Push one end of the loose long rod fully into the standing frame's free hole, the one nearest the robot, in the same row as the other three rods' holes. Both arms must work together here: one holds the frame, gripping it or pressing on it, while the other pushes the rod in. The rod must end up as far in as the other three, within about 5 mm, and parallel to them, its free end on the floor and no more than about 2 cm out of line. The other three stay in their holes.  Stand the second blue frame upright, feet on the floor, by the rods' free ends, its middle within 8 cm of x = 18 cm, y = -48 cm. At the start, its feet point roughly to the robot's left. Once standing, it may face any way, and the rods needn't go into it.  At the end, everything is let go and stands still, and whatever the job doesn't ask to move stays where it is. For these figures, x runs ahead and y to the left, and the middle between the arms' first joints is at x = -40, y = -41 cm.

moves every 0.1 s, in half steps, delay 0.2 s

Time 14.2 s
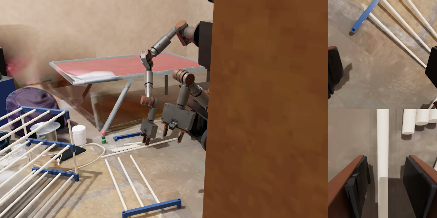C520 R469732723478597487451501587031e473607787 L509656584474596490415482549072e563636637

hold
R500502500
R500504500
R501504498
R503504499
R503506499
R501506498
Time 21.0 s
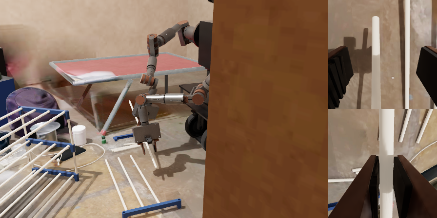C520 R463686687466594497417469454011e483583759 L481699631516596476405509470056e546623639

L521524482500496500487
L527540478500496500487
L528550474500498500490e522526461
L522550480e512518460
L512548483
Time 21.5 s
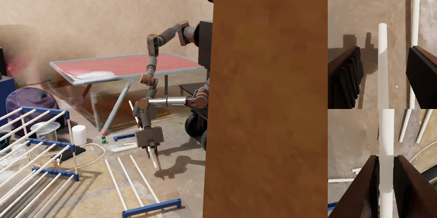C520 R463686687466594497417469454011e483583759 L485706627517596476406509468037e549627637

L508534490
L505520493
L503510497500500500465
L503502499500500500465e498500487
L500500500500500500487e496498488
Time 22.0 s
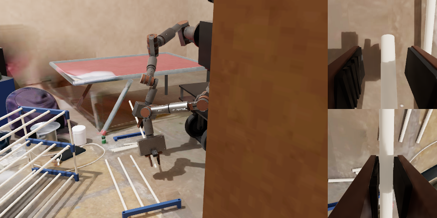C520 R463686687466594497417469454011e483583759 L488715624517596476406509468024e551629632

L499500497500502500489
L500500500501500498489
L500500500501500498489
hold
hold
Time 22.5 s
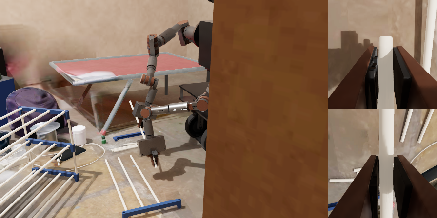C520 R464686688467594497416469455011e483583759 L488715624517596476406509467012e550629630

hold
hold
R500500500500500500533
R502500501500500500533
R502500501498500499519
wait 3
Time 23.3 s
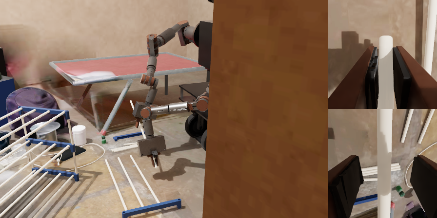C520 R464686688467594497416469455044e483583759 L488715624517596477406509468011e551629630

L507504479496500501490
L517510459489500500490
R504512501494500500500 L532522424480500501490
R506526502487498500500 L542530396472500501490
R511546504479494499500 L547532387470500500490
R515562505470494500500e460546562 L547532387472500501490e537524450
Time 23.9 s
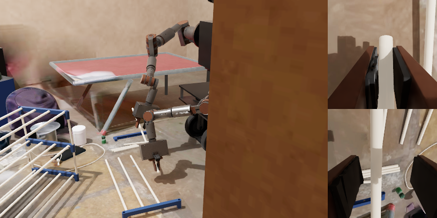C520 R464687687467594493416467456044e481584761 L492718612517593466406505467011e555632626

R515568512468494499500e465556566 L549532388472500501490e533518450
R521570512467492497500 L547530387470500502490
R519570511468492499500 L536528413481500500490
R519570511468492499500 L527522437492500499490
R519562511470494500500 L516514461
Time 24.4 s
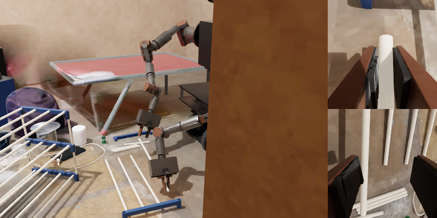C520 R468703687468587463419455463044e473595775 L505727582516581443406495466011e563638615

R517556512477496500500 L507508479
R514540507485496499500 L503504492
R510526508490498498500
R505512504
R501504503
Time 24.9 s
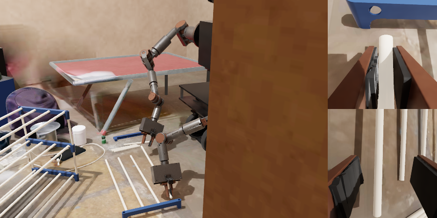C520 R472716689471577444420448470044e475608785 L507729574516579441406494467011e565638611

hold
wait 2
L507500492
L512502483498498499490
L516504480498496499490
L513504481498496499490
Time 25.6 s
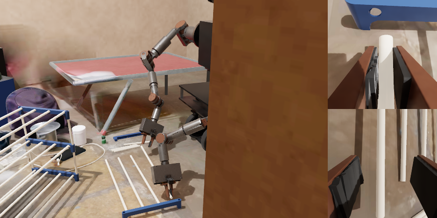C520 R472717689471576442420447471044e475610787 L507729574515579441406493466011e566638611

L512504485
L508500490
L505500493
hold
hold
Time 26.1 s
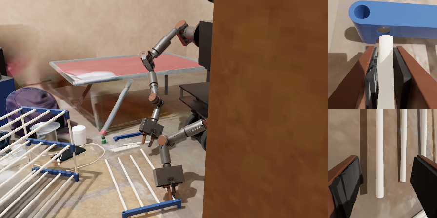C520 R472717689471576442420447471044e475610787 L511730570517578440407493464011e567639609

hold
L503498499
L504498499
hold
hold
hold
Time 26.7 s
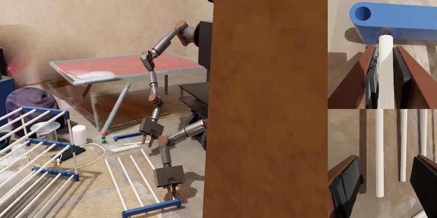C520 R472717689471576442420447471044e475610787 L511730569517578440407493464011e568639609

hold
L501498498
L503496497
L503498497
hold
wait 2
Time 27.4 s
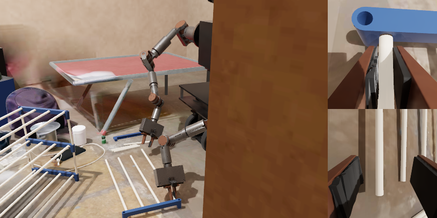C520 R472717689471576442420447471044e475610787 L511730569517578440407493464011e569639608

L501500496
L502500494
hold
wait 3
R499520497502498501487
R496540494502498501487
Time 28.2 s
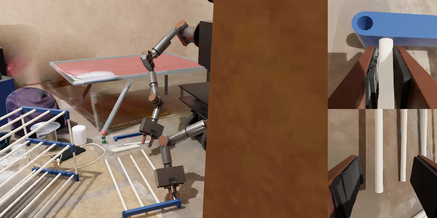C520 R472717689471576442420447471044e475610787 L512730568517578440407493464011e569639608

R488550491500500500495
R478552490
R483538494
R491522497
R499510497500500500468
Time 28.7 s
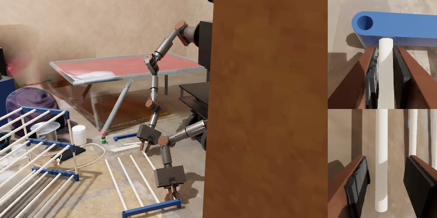C520 R468727687471576442421447470032e482614782 L512730568517578440407493464011e569639608

R500502500502500501469
R500500500500500500488
R500500500500498500489
R500500500500500500489
hold
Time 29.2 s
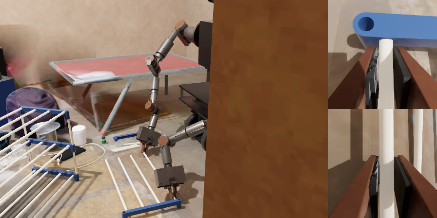C520 R467730687471576442420448471012e485615780 L512730568518578440407493464011e569639608

hold
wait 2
L500498500500498500517
L500500500500498500517
L500500500500500500507
hold
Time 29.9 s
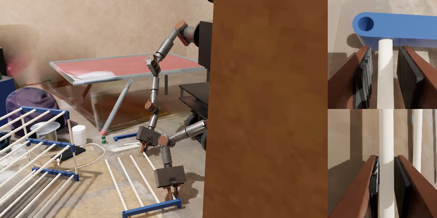C520 R467730687471576442420447471012e485615780 L512730568518578440407493464025e569639608

hold
hold
L500488500
L500478500
L501468492506500500500
L500458483512500502500
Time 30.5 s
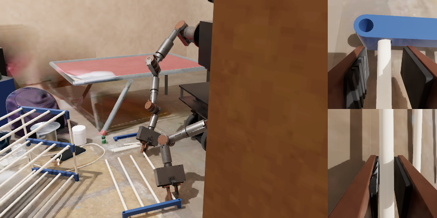C520 R467730687471576442420447471012e485615780 L512728568518578440407493464028e570639607

L498474465528502506509
L497490450540504508509
L502500454530500506505
L501506467518500504500
L502508482508500501500
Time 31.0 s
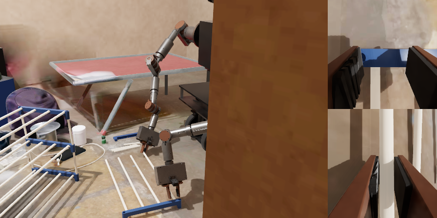C520 R467730687471576442420447471012e485615780 L512722560514590459407498465038e577639597

L503506492
hold
hold
hold
hold
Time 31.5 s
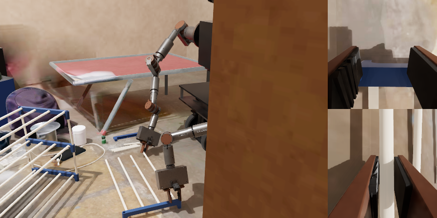C520 R467730687471576442420447471012e485615780 L513724557513592464406500465039e578638593

L500502500
L501504498
L500506500
L499506502
L501504503
L502504501
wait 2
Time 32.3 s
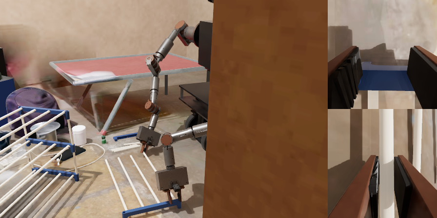C520 R467730687471576442420447471012e485615780 L513725557514592464406500465039e577638593

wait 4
L500502500
hold
hold
hold
R501500498
R503500497
R501500496
R501500496
R501500496
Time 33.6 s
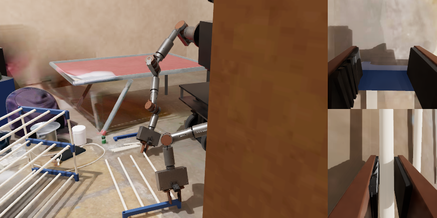C520 R467730687471576442420447471012e485615780 L513725557513592464406500465039e577638593

R502500494
R502500494 L500502500
R503500497
R503500497
R501500496e506510506
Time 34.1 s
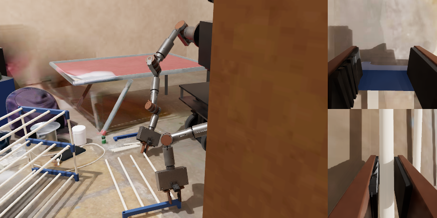C520 R467730686471576442420447471012e486616779 L513725557514592464406500465039e577638593

R501500496e505510508
hold
hold
hold
L499500502
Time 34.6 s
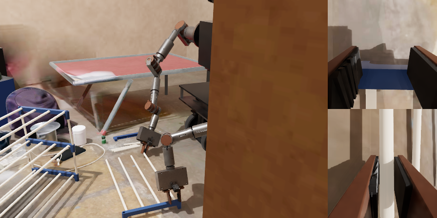C520 R468730685471576442420447471012e487617780 L512725556513592464406499465039e577638593

R504506501 L499500502
R508510503 L500502500
R508508503498502499490
R506506502
R504504501500500500514
R502502501500500500512
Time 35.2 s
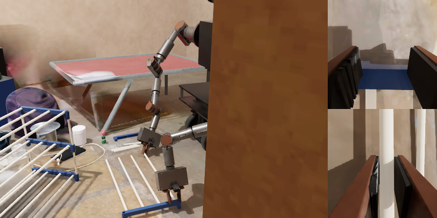C520 R469731685470576442420447472012e489618780 L512725556513592464407499465039e577638593

hold
hold
hold
hold
hold
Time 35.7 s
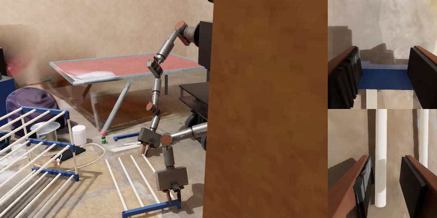C520 R469732686470576442420447472024e488618781 L512725556513592464407499465040e577638593

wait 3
R505486510 L497476508
R510472520 L495454513
R497448526500500500516 L482444519506522500500
R480426531500500500516 L472436524513542500500
R475440521500500500511 L468440523515548501507
R478462513500500500508 L465446519515554501507
R487482506 L470454519512548502500
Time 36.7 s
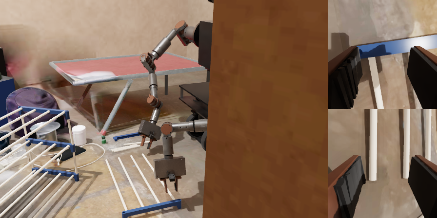C520 R470721691471576442420448472040e477614789 L508713562507594468402501480040e580638591

R496496501 L473458516512542502500e503490480
L483472511508528501500e499494491
L489482507504514501500
L494492504503508499500
hold
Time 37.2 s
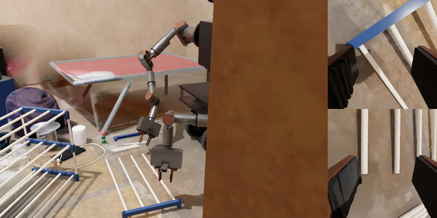C520 R468716692471576442419448472047e472610792 L501702567495598479403500523046e582636584

hold
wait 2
R506500502501496503500e499500502
R519504507502488505500e497494497
R534508512508480507500e495488490
R545512523513470511500e492482487
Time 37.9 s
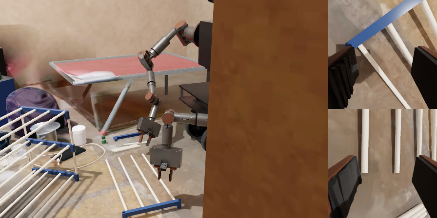C520 R468717693471576442421447470047e472610791 L501701568495598480403500524046e582635583

R554516532516462514500e492474482
R554522549520456520500e491470478
R551524565522450521500e491464473
R540526585526448522500e489458471
R519528605529448525500e489456471
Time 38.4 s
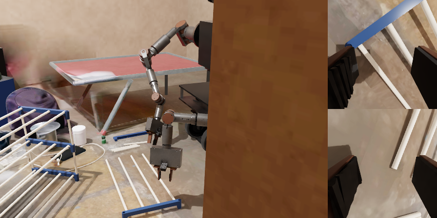C520 R482722703480581445445444437047e470604787 L501701568495598480403500525046e582635583

R496524616530446528500e491452467
R473518626532446529500e493450468
R452508632534450529500e494448468
R434498629535454527500e496450469
R422488623533458527500e498452470
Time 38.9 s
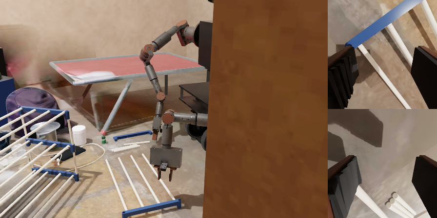C520 R484728731483590459493458410047e468593780 L501701568495598480403500525046e582635583

R412478613531466526500e501456473
R416472597528472523500e502460477
R426470575523476519500e502468482
R444474554517482512500e503476486
R468482531508492507500e503486492
